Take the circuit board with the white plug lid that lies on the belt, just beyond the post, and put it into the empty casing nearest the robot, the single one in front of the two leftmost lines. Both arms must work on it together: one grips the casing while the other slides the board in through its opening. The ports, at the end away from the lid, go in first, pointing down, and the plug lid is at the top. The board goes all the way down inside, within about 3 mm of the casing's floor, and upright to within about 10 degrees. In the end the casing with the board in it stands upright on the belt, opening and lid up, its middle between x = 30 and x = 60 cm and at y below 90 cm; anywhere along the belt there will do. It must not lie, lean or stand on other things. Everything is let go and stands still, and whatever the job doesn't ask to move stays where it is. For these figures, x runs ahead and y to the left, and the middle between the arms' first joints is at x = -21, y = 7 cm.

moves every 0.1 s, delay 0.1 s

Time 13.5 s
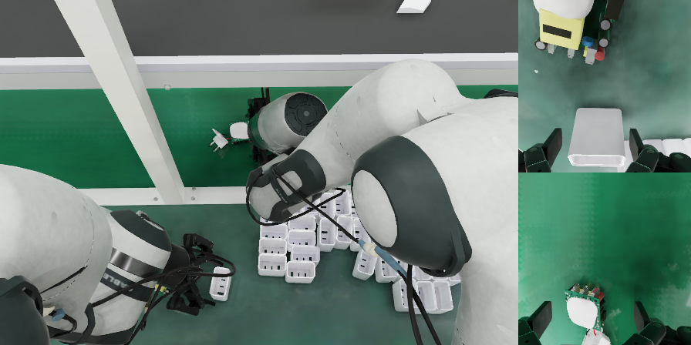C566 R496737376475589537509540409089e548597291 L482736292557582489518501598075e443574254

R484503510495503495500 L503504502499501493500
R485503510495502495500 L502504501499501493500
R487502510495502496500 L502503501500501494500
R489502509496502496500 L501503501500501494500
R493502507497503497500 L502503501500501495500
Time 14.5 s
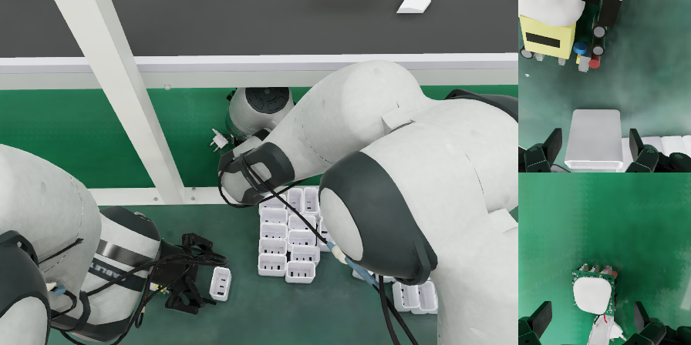C566 R488738380482593532511534407089e542600291 L482737292563577489518500598075e441576260

R500499502
hold
hold
hold
hold
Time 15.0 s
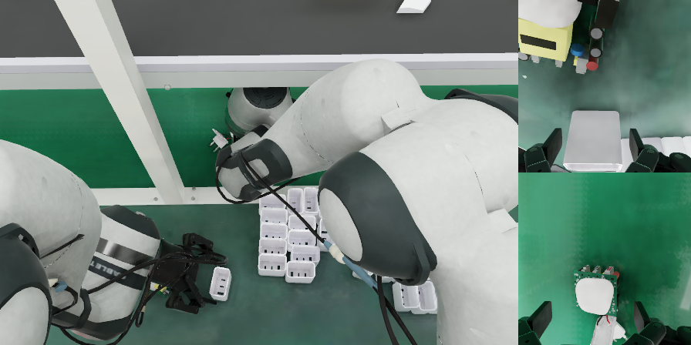C566 R488738380483594531510533406089e541600290 L482737292563576488518500598075e441576261

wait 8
L500499498
L500499498
L500499498
hold
hold
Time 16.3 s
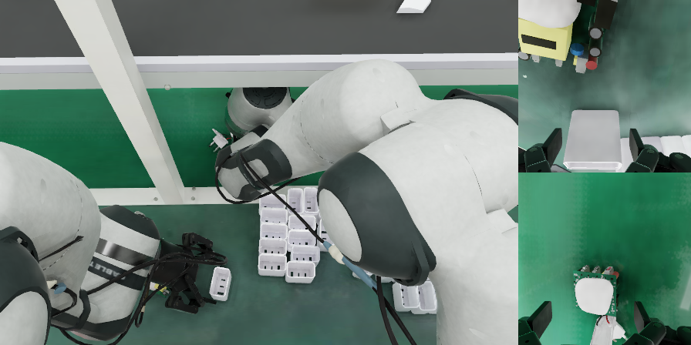C566 R488738380483594531510533406089e541600290 L482737293563577489518499598075e441576260

hold
hold
hold
R498503500497501495487 L501501499
R496507500494501490487 L502501499
R493509501492502485490 L503501499499501500500
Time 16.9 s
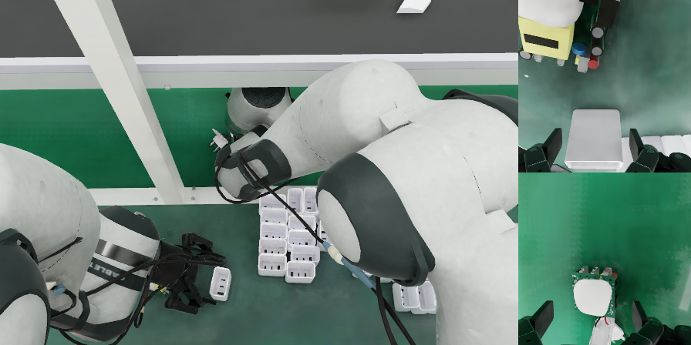C566 R488739380485594529510531405082e540600290 L482737292563577489518499598075e441576260

R489509503491502483500 L503501499
R491507505494501488500 L503502500
R495505507497500493500 L503502500
R501505508500500496500 L503502500
R505504508 L503502501
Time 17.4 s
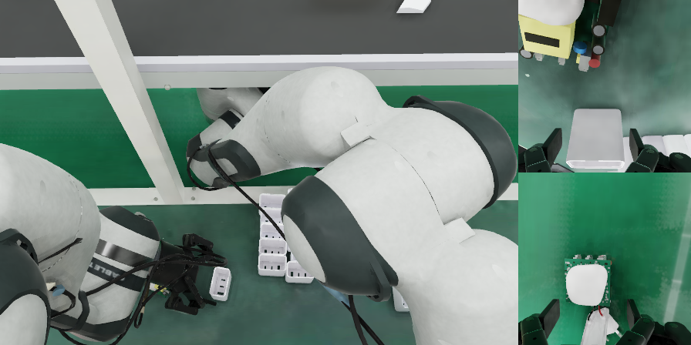C566 R485741379499598521513521403076e533602288 L482737292563576488519500598075e441576260

R505503506500500498460 L502502501499500501460
R502501504500500498460 L502502501499500501460
R501501503500500499460 L502502501499500500460
R501500502501500499460 L501502502500500500460
R501500501500500500460 L500502502500500500460
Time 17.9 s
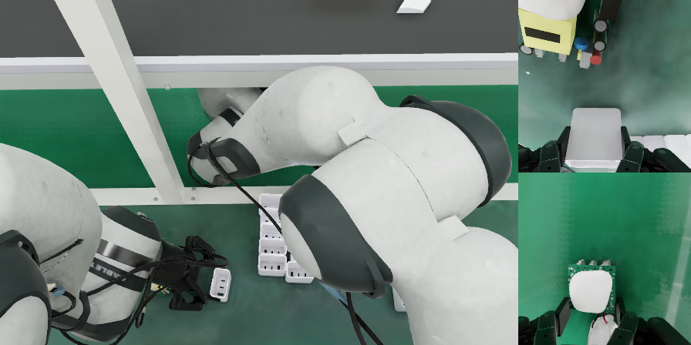C566 R486741380501598521513520403052e533604289 L483737292563576487519500598055e441576260

R501500500500500500460 L500502502500500500460
R501500500500500500460 L500502502500500500460
R501500500500500500460 L500502502
L500502502
L500502502
L500502502
L500502502
R507495499505500505490 L500502502
R513490497511500509490 L500502502
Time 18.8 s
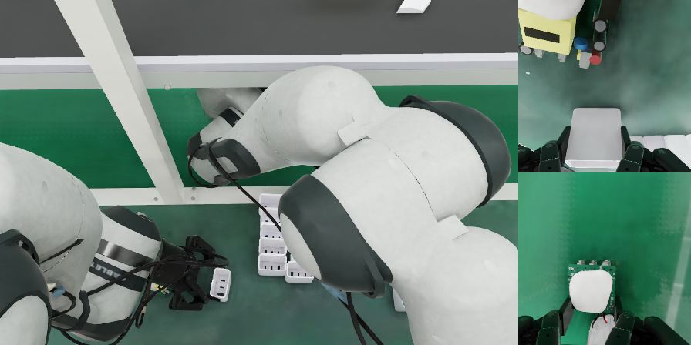C566 R486741380501598521513521403049e533603289 L483737292563576487519500598055e441576260

R525488492515500513490 L500502502
R537485483517500515490 L500502502
R547484479515499515490 L500502502
R552483478513498515490 L500502502
R541484480509498511490 L500502502
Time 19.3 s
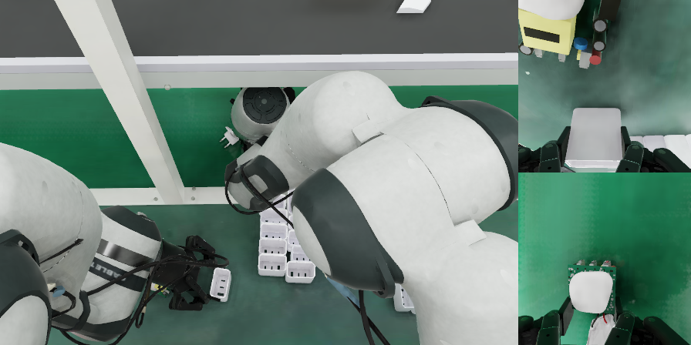C566 R494740382486591539508540409048e537600289 L483737292563576487519500598055e441576260

R540479481507497509490 L500502502
R536474481506496507490 L500502502
R527473483506496506490 L500502502
R532465476506497503490 L498482509501500498490
R535458468506498500490 L496461515502499496490
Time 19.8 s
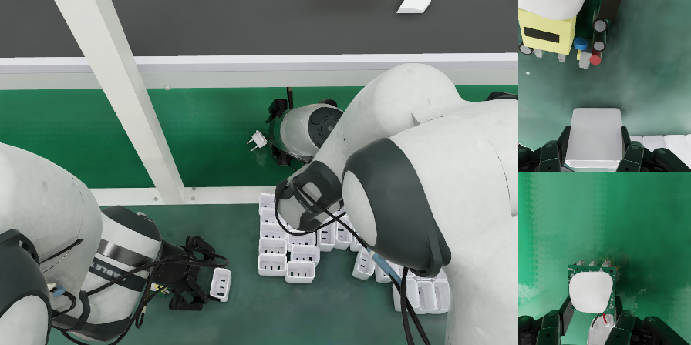C566 R510736378477586546504548413048e548596289 L483737292563576487519500598055e441576258

R540451458506498497490 L503446518504497493490
R545446452506499495490 L507437518506496491490
R544447452505500495490 L517444510507495490490
R539450453505501496490 L523455501507495490490
R534454456505501496490 L528466496507495490490
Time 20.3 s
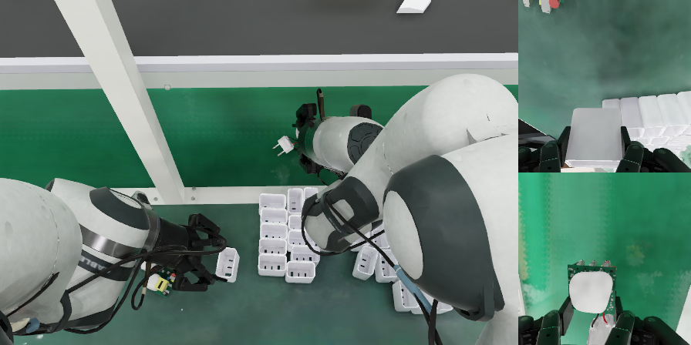C566 R524724369480584551507553415048e554586278 L488722299570571491518496598055e442573246

R533457459504499496490 L535475498507495491490
R531457460502497496490 L539481502507496491490
R531459463501496496490 L539485506507497492490
R530456466499494496490 L539490513507498492490
R529454467497491495490 L540494521507498493490
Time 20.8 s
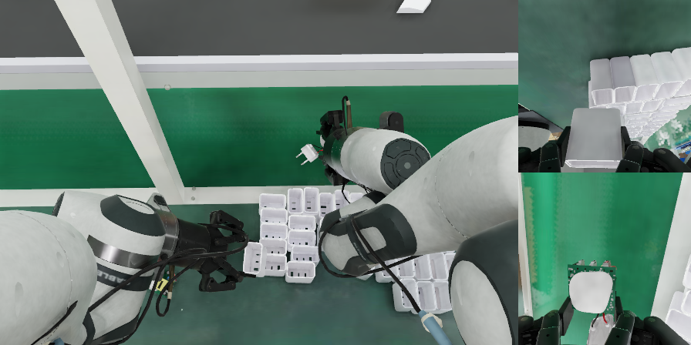C566 R535712358484584552510554416048e562576261 L502714299577564497512490599055e444572238

R529454469496490496490 L539498525506498494490
R522454470494489498490e588499421 L539503529505498494490
R512455469492487501490e597509422 L538507532505498496490
R505457468492485503490 L537509533505498496490
R499463471493486508490 L538510534505498497490
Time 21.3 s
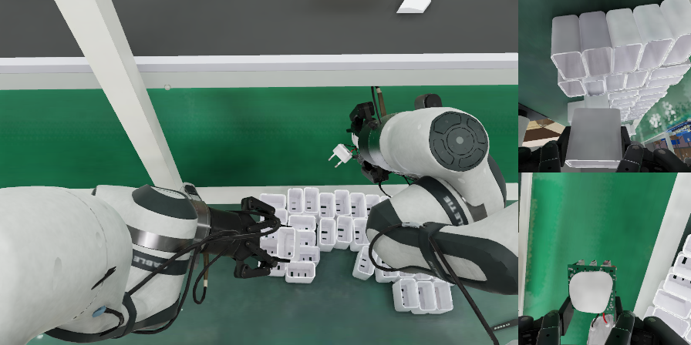C566 R548699352487589544523546414048e581573240 L517711306582557501509485598055e446573246

R497468475495487511490 L538510535505497497490
R495473478496488513490 L538511535505497497490
R491480482497490516490 L538511535505497497490
R488484484498492519490 L538511535505497497490
R485487486499493521490 L537511536505497497490
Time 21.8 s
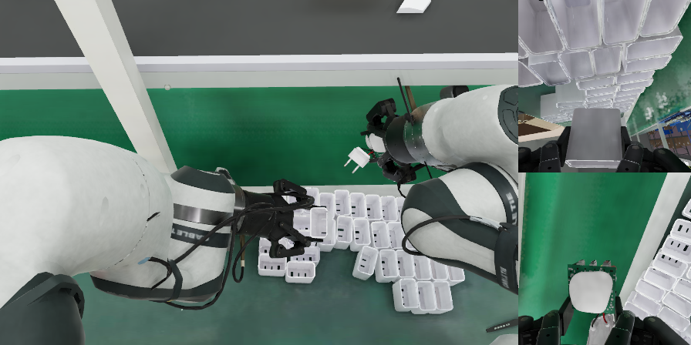C566 R552691346475590536528542414048e604581224 L533712316586552504507482598055e449577259

R484489486499494522490 L537511536506497497490
R483489486499494523490 L537511537506497497490
R483489486499495523490 L536511536506497498490
R482488486500495525490 L536510537506496497490
R482487486500495526490e549555481 L537508538506496496490
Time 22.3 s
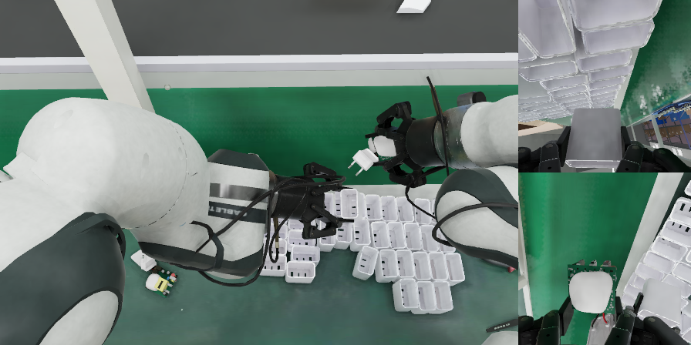C566 R552689343457584533520545413048e618591220 L548712326588546506504479598055e453583271

R482487487500495524490 L531507535506496497490
R481485486500494527490 L526502535507495494490
R481483487501495529490 L522497535508494492490
R482483490502495524490 L513497529508495493490
R483482492502496524490 L508491526509495491490
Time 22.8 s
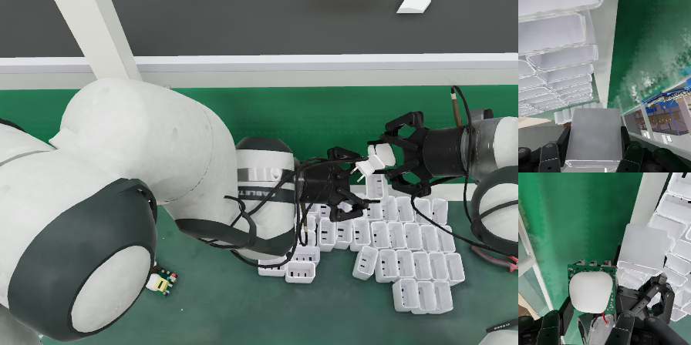C566 R552689339437572530511546412048e630606214 L560712336592539511499474597055e456589279

R484481493502496523490 L503488523509495490490
R486482494501496522490 L499485523509494490490
R488484496502496518490 L494489521508495492490
R490485499503497513490 L492490520507495493490
R490486500503498509490 L492491519507495494490
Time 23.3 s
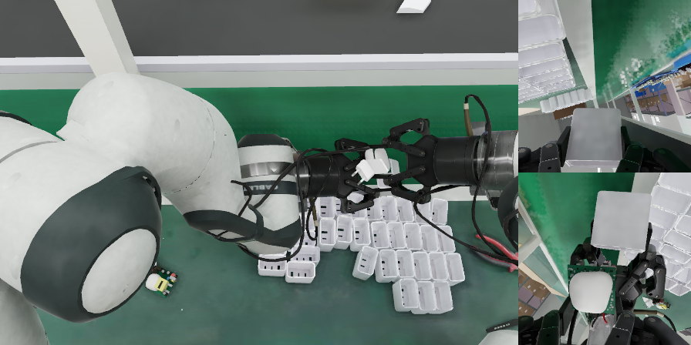C566 R550687337424559528503546411048e637619210 L565707340595528516493470595055e456591282

R491488500503498507490 L492491518507495494490
R491490500502498505490 L492491518507495494490
R492491500502498505490 L492492517507495494490
R493492500502498504490 L491492518507494494490
R495494500502499503490 L491494517506494495490
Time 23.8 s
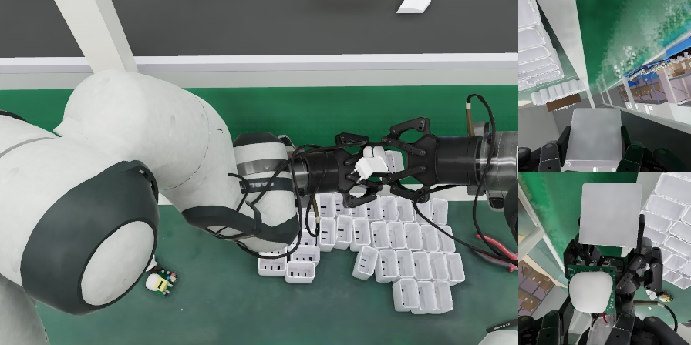C566 R549685337421554528502548412048e638622209 L565703342596520519489467594055e455592283

R497497500 L490496515506495497490
L490498513505496498490
L489499512505496499490
L489500512504496499490
L489500511504496499490
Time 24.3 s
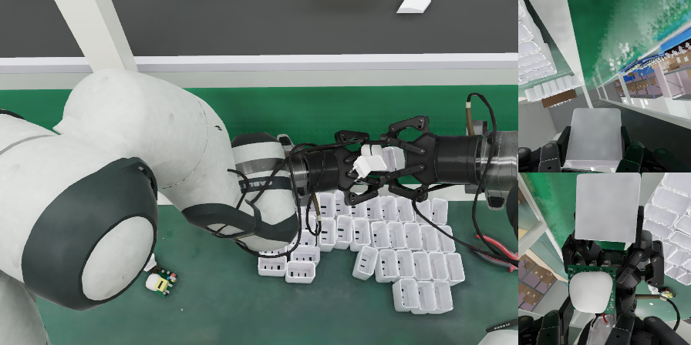C566 R548684337419552528501549413048e639624209 L566702343596517520487466593055e455592284

L490500511504496499490
L491501509503497500490
L493501505
L496501501
L499500498
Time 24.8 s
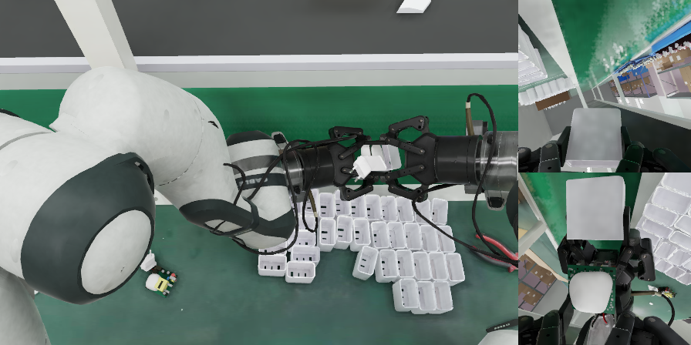C566 R548684337419552528501549413048e639624209 L563702347596516524483463591055e454593285

L500499497
L500499497
L501499498
L501499498
L501498499
L501498499
L501498499
L501498499
L501498499
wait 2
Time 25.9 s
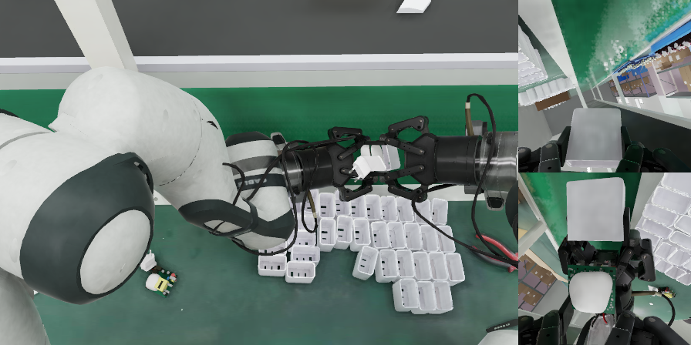C566 R548684337419552528501549413048e639623209 L563702347596515524483462591055e454593285

hold
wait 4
R500502501
R500505501
R500508502
R500508502
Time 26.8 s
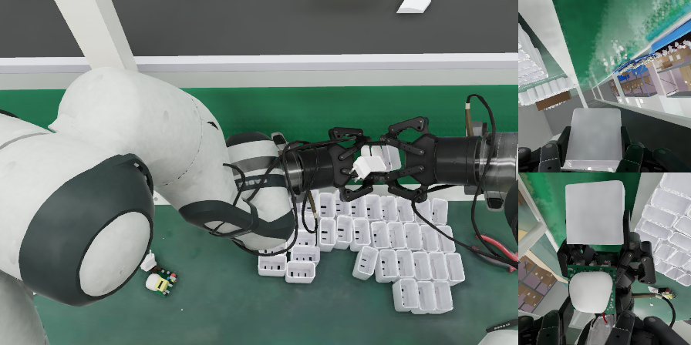C566 R548685337420552528501549413048e639623209 L563702346596515524483462591055e454592284

R501507503
R502507504
R503507505
R504507506
R504506507
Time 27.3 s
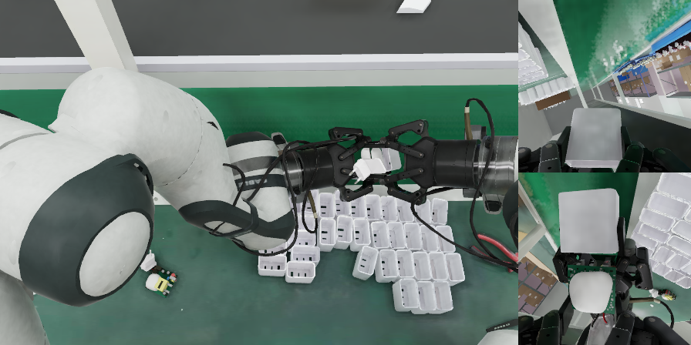C566 R548687337419552529500548413048e639623210 L563702346596515524483463591055e454592284

R504505507
R504505507
R505505507
R506506507500497498490
R507506507499496498490
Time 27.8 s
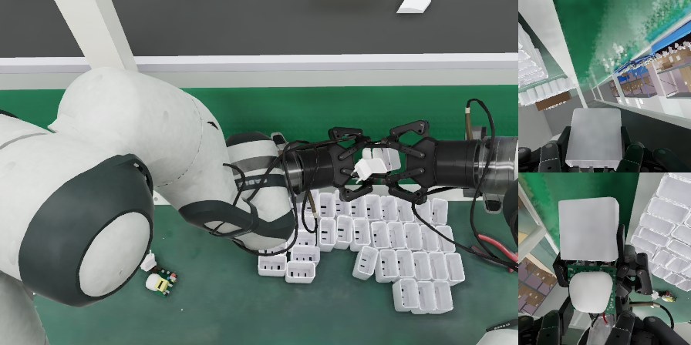C566 R549688338419552529500549413048e639623211 L563702346596516524483463591055e454592284

R507507507498496497490
R507508506498495497490
R507509505498495497490
R500500500500500500490
R500500500
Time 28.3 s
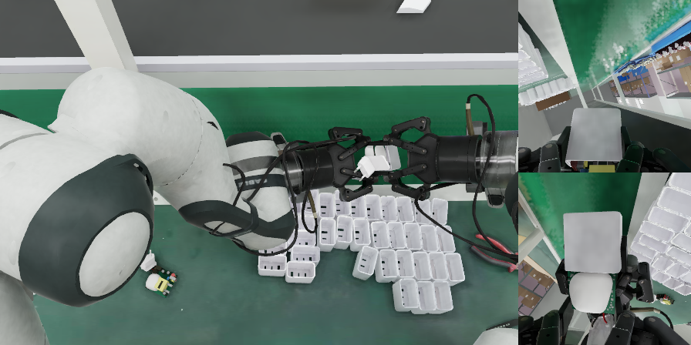C566 R551690340420553527502548412048e640623213 L563702346596516524483463591055e454592284

hold
hold
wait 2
R501498498499498499490
R501498498498496499490
R502500499498496499490
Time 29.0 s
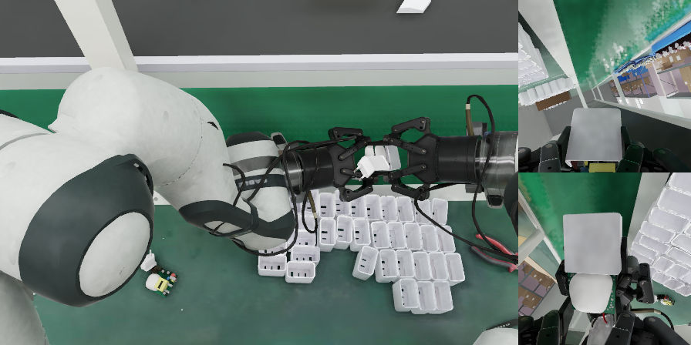C566 R551690339420553527501547412048e640623213 L563702346596516524483463591055e454592284

R504502501498496499490
R506503504499497499490
R507505505499497499490
R506506505499497499490
R505508505499496499490
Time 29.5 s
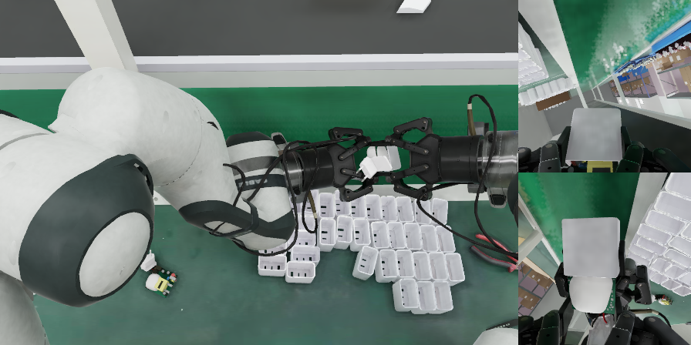C566 R552691339420553526502547412048e640623214 L563702346596516524483463591055e454592284

R505508506500496499490
R506508506500496499490
R506508506500497499490
R506508506500497499490
R506508506500497499490
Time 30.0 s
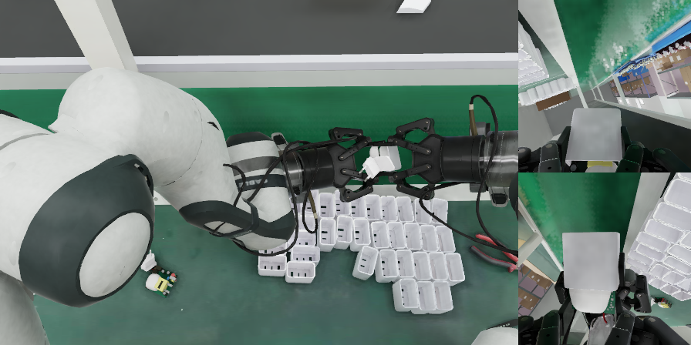C566 R554693341420554526502547412048e641624215 L563702346596516524484463591055e454592284

R505506506500497499490
R503505505499497499490
R502503504499497499490
R501502503500497499490
R501502503500497499490
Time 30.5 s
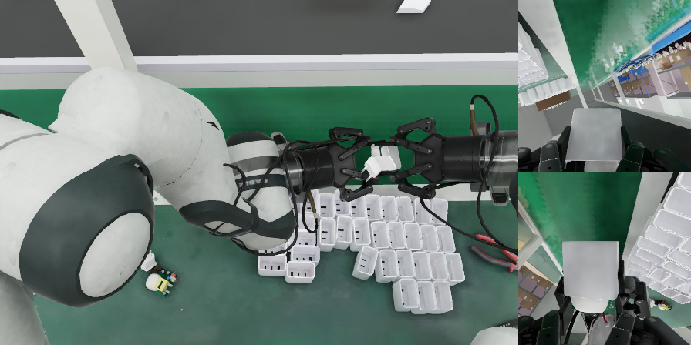C566 R555694342420554526502547412048e641624216 L563702346596516524484463591055e454592284

R501502502500497499490
R501502502499497500490
R501501502
hold
hold
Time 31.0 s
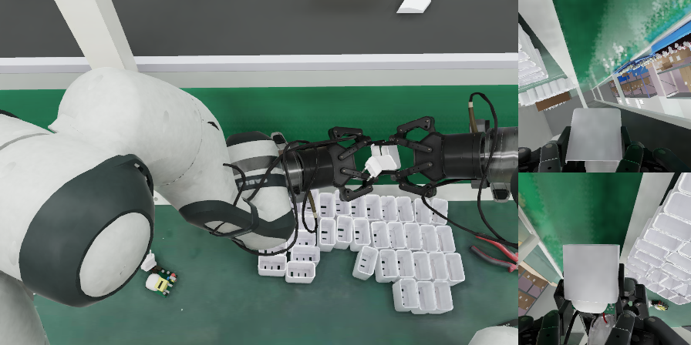C566 R556695342420555524505546411048e642624218 L563702346596516524483463591055e454592284

hold
hold
hold
hold
hold
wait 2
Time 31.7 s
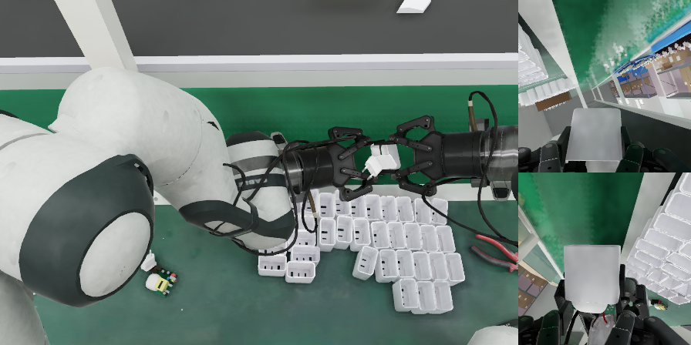C566 R555695342419554523505546411048e642625218 L563702346596516524483463591055e454592284

hold
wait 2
R500500499500500500520
R500500499500500500520
R500500499500500500520
R500500499500500500513
